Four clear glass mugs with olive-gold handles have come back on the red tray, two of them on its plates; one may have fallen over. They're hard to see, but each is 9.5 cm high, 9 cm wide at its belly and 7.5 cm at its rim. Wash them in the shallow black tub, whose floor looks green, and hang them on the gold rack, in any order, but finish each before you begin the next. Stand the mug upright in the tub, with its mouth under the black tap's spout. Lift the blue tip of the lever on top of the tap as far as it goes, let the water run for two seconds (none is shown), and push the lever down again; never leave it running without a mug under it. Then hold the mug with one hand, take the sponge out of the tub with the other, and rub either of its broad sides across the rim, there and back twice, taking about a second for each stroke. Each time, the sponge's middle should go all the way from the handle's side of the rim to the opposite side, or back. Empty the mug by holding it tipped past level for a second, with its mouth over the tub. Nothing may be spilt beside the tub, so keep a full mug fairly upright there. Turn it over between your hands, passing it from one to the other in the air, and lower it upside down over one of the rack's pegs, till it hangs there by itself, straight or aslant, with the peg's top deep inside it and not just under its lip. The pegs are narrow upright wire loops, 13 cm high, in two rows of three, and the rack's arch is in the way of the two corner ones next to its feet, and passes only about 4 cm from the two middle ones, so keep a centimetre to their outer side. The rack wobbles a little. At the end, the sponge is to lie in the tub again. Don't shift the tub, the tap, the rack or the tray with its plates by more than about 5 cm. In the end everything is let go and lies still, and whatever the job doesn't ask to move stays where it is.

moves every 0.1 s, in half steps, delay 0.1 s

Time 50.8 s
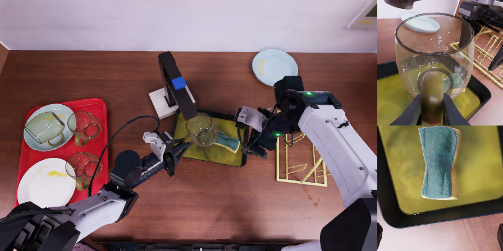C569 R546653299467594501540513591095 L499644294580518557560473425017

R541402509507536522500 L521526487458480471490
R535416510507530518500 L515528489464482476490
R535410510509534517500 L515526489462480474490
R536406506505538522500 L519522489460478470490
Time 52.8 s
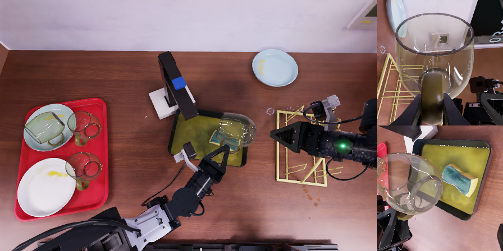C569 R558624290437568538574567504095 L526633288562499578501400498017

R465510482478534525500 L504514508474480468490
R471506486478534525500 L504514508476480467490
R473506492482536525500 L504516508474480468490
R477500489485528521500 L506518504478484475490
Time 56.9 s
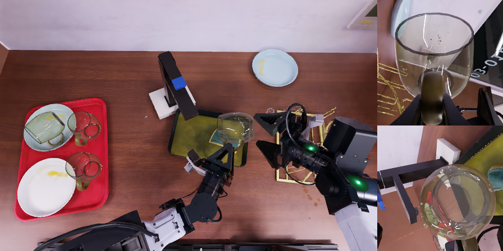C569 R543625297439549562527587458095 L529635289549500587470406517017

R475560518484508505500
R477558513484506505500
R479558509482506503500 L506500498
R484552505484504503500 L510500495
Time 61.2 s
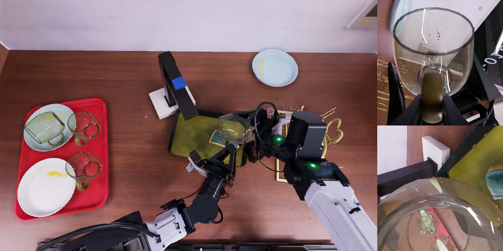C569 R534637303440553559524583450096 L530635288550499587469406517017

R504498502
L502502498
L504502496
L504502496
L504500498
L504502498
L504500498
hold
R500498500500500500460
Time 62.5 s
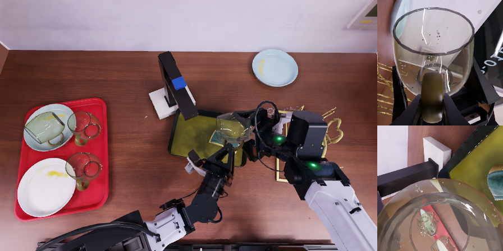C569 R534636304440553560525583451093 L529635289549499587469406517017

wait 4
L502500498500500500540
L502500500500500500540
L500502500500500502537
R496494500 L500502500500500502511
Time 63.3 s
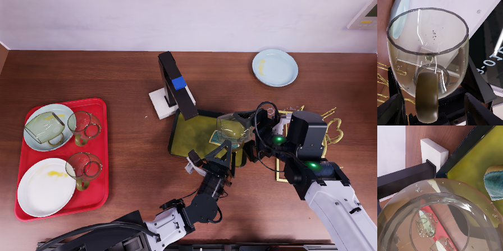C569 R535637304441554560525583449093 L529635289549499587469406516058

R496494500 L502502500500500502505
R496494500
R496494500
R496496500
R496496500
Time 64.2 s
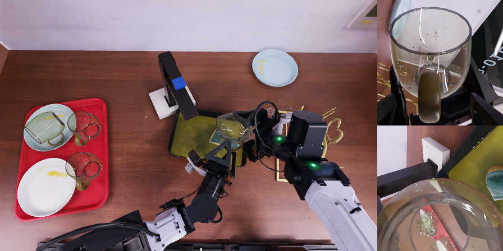C569 R534637304440554560525583450093 L529635289549499587469406516065

L484502473
L458506463498502506500
L433512454497504512500
R508496503502500498490 L416514477497506520500
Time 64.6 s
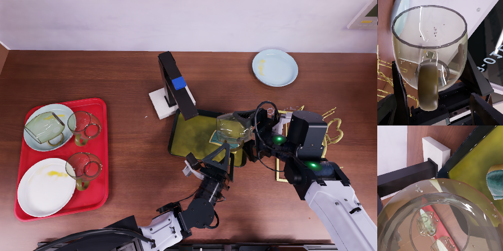C569 R534636304440553560525583450093 L526634285550499587470406517065

R516492507504498494490 L414518497498508528500
R521490509505498492490 L423520511500510528500
R537478518509494485490 L425520513500514530500
R550466525513492481490 L429524513498520534500
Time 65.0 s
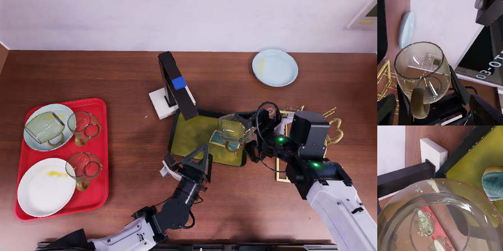C569 R536637303441555559527582450093 L511634286549506587482403517065

R558460532517490479490 L427520513498522534500
R564460530516486475490 L430516508500524532500
R568462526514484471490 L434518502502524534500
R570460526518482469490 L438520498502524534500
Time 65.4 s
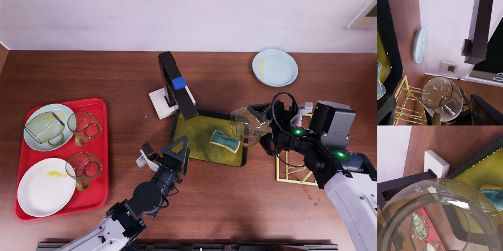C569 R546630306445558560536582455093 L496635292550516585499402519065

R570454524520480469490 L437520494502524536491
R571454520518480469490 L437520490502524536491
R571454518516480469490 L437518488502524536495
R573454513516480469490 L441516486504524536500
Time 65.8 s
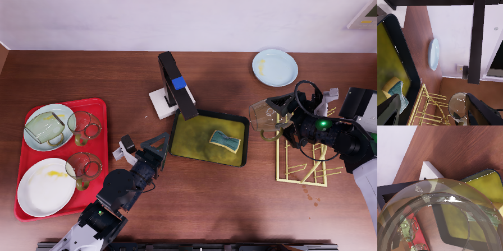C569 R558622308449562560551578463093 L482635294550526583518403519057

R573454509514480469490 L443512484506522534500
R575454507514480469490 L445506485508522534500
R577456507514478469490 L445500483508520534500
R578460503514478469490 L447494483510520533500
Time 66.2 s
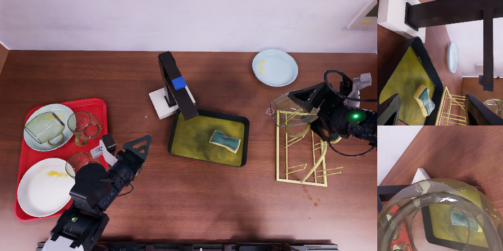C569 R570613308454566560564571471093 L469638293548536580537409519057

R578464501514478469490 L449482487514520533500
R578468497512478469490 L449482485514518535500
R580470493512476467490 L449484481514518537500
R578476493510478469490 L451486481514518535500
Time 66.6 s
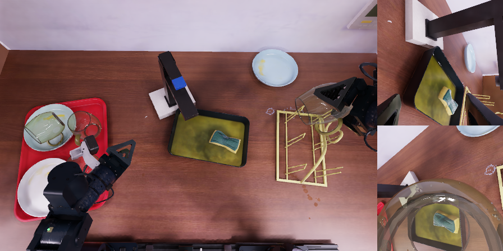C569 R581606307459568560575563480093 L458638290544543579551416518057

R581486489510476467490 L451486479514516537500
R585494487510474467490 L448490475515516539500
R577502487508476469490 L457490479514514535500
R579516483510474469490 L456490477512514537500
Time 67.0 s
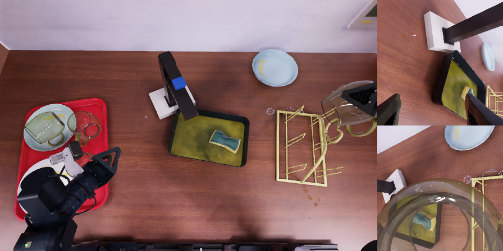C569 R595600304465571561586550492093 L446638285536549579568428514057

R579526479508474471490 L454496471511514539500
R569530480506476476490 L458496477510512535500
R565542480509474477490 L458498475511514539500
R561552478509472477490 L454502467509514542500
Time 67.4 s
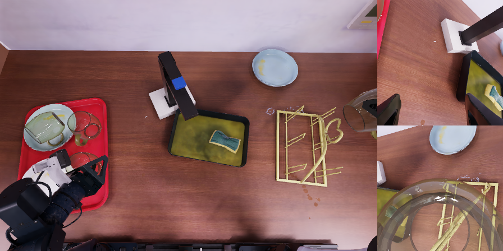C569 R607602301470573562593536504093 L437638280527553580581442512057

R549548481507478484490 L464502474508512536500
R535552488503480490490 L464502472509514542500
R525552490502482496490 L458510465507514546500
R516544495500488502490 L451520461505512550500
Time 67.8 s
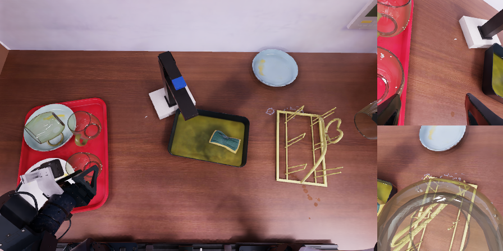C569 R615606297473573562596523515093 L429641273516558580590459512057

R510536497498492506490 L460520464505514548500
R502530502499496508490 L476522471502516538500
R500526502499498510490 L484528475500516530500
R500526502497500510490 L491532479498514524500
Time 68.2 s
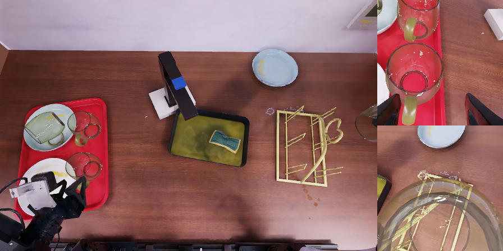C569 R617608297473574562596520519093 L420642267502560580598482511057

R498524500497500512490 L495534482497512518500
R500522500497500510490 L499532486499510512500
R500516500499500508490 L499530488499508508500
R500508498 L503528490498508502500
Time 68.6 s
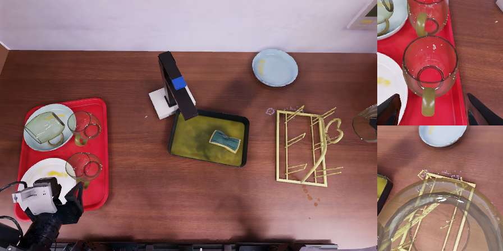C569 R617610297471573561596523519093 L417644265496561580600495509057

R498500498 L505526490498506502500
L505528490500506500500
L503528490500504500500
L506524494
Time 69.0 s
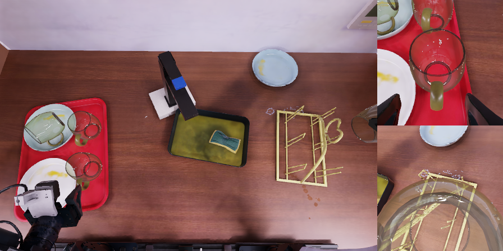C569 R617611297469573561595524519093 L415646262492561579600502508057

L512520497500506496500
L514518499499506492500
L512518501501504490500
L512518501501502490500
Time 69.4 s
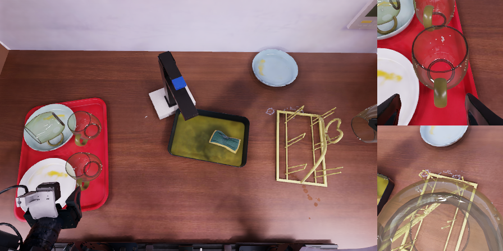C569 R617611297469573561595525519093 L415647262491561579600506506057

L512518501501502488500
L508514501501502490500
L504508502502500494500
L502506500
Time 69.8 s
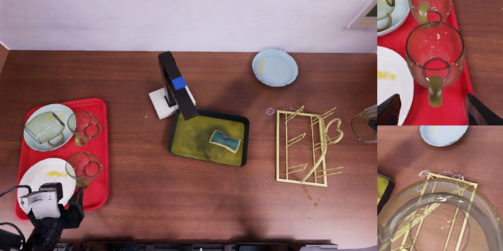C569 R617611297469573561595525519093 L416648262494561579600503506057

hold
hold
hold
R502518498502496498490
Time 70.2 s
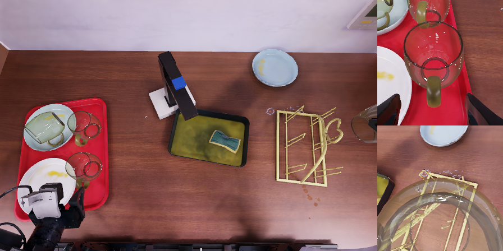C569 R617611297469573561595525519093 L417649262495561579600501505057

R502536494506490498490
R505556490512484493490
R507564490517480491490
R503550490519480489490
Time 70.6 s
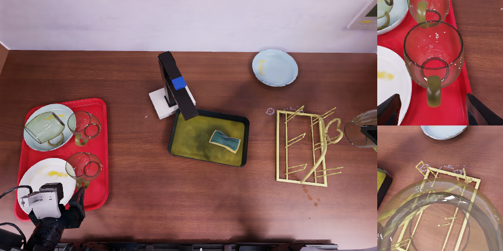C569 R617621295466572561594526523093 L416649262495561579600501505057

R498550496515482489490
R496554502511484487490
R496536504507488490490
R492542506499492490490
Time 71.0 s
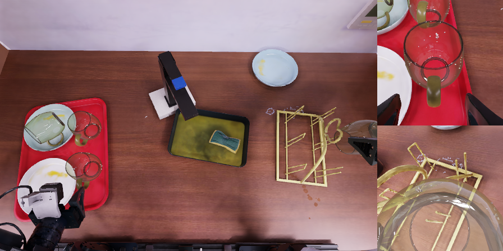C569 R618632293463570561593522531093 L416649262495561579600501505057

R493554512493494486490
R489572511485496487490
R483578511479498487490
R487570511479500489490
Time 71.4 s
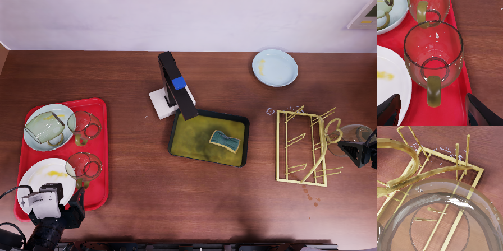C569 R617641294466573559593516534093 L416649262495561579600501505057

R490564507479502491490
R496548506484502493490
R496540506486502495490
R498526506490502497490
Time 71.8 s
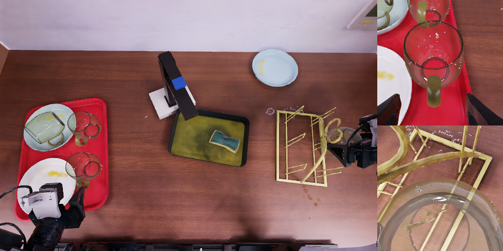C569 R615650295468579553593515534093 L416649262495561579600501505057

R498518506492502497490
R498514506494502498514
R498512506
R499510508
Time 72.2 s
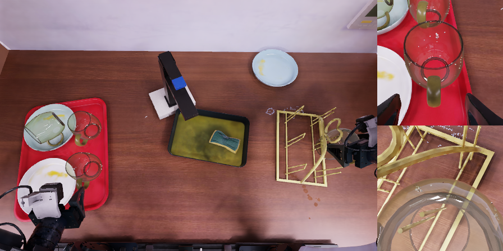C569 R615651295469580551593515533094 L416649262495561579600501505057

R498510506
R504512502494502496500
R506512500494502496500
R508502496
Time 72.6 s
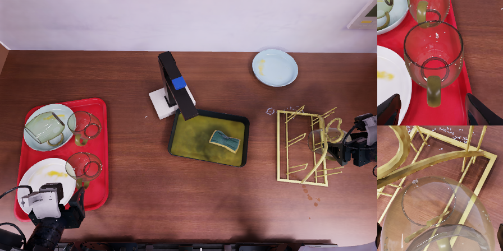C569 R614651296469580552593515533096 L416649262495561579600501505057

R509490491
R513466489
R519444487
R520420495
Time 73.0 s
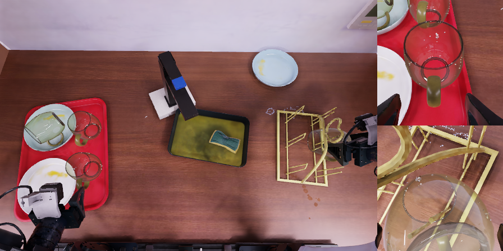C569 R614649295469581549593517532096 L416649262495561579600501505057

R520408499506500494500
R518412503508498494500
R514422505508498494500
R512446503508498494500
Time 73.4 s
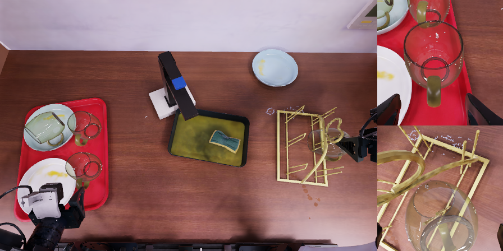C569 R616638295469582548593517532096 L416649262495561579600501505057

R510468499506498496500
R504482496
R504484496
R506484498
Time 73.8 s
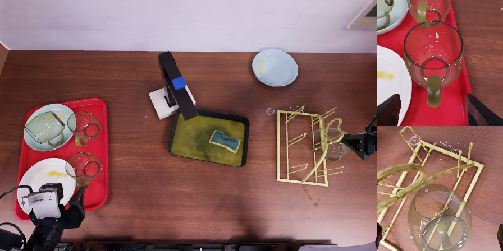C569 R616635296469582549593516532096 L416649262495561579600501505057

R506484498
R506486498
R504492498
R500494498
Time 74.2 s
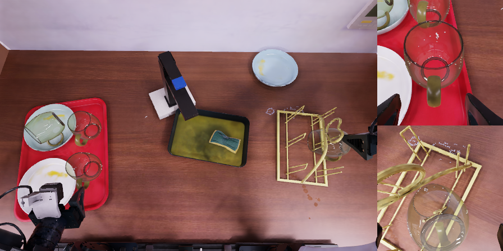C569 R617634296470582549593514533096 L416649262495561579600501505057

R498494500
R498494500
R498496502
hold
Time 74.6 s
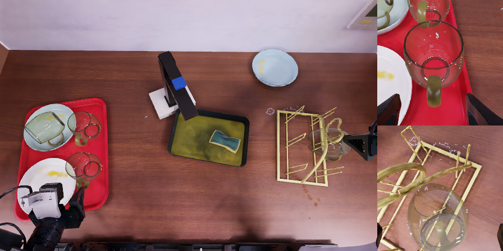C569 R617633296470581550593514533096 L416649262495561579600501506057

hold
R502490502504498498500 L500518502498498498500
R506484504508494497500 L498536504498496496500
R513468509520486495500 L501556508496492494500
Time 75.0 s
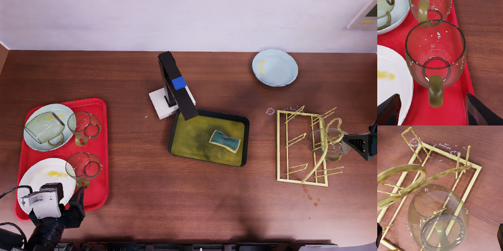C569 R617633296470581550593514534096 L416651262494561579600502506057

R519458513528480492500 L503564514496492492500
R515452519533474490500 L503554518496492492500
R509454523536468492500 L501542518496490492500
R496458524538466492460 L501532514493492490500
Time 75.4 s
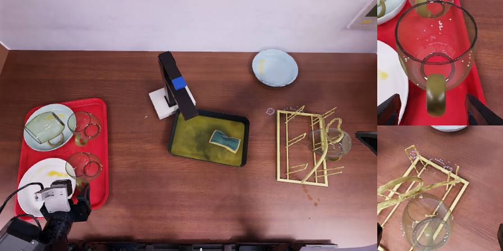C569 R620623297469575559590504543096 L415659265493561579600503507057

R490458525539464489460 L501528510493492490500
R473458524539464489472 L500518504496494492500
R465456524541464487490 L502510502498496496500
R451458521541464487495 L502504500498498498483
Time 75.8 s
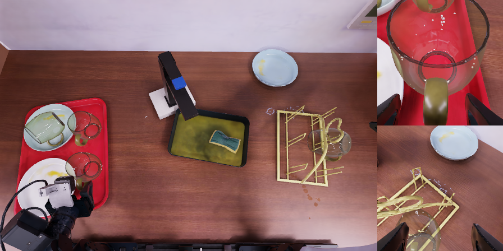C569 R618616300463564567582488557049 L415663267492562578600500510057

R437454522541464487500 L502500502500500498483
R419452517539464487500 L502498502500500498460
R403450518541464485500 L502500502500500498460
R423462515531472488500 L502498502500500500478
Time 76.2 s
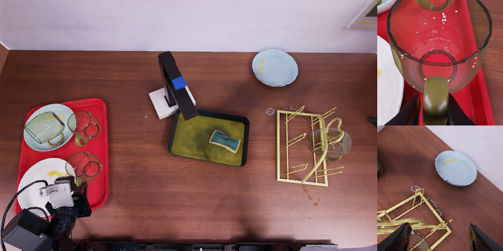C569 R611610303455553572570472565047 L415663267492563577599499511019

R421470511527474490500 L502500502500500500484
R417478511528474492500 L502498502500500498484
R418484509522476495500 L502500500500500498484
R412480508522476495500
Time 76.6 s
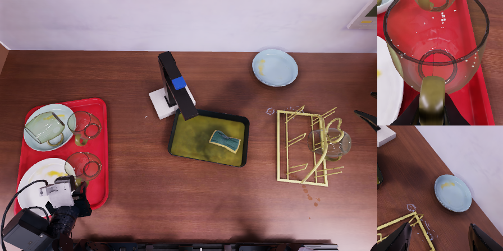C569 R600604305449545573559456568047 L415663267492563577599500511017

R408482508524476492500
R406486506522476493500
R402488504520476495500 L500484502502502502490
R402492504520478495500 L498470504506502504490
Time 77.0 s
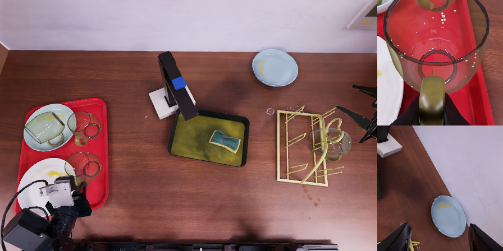C569 R588601307442538572546442567047 L415663267492563577599500511017

R402496502518478497500 L497456508508504505490
R400500500514478501500 L495428514513506509490
R400502500512478501500 L495400522517508513490
R400506500510480501500 L492378529523510519490
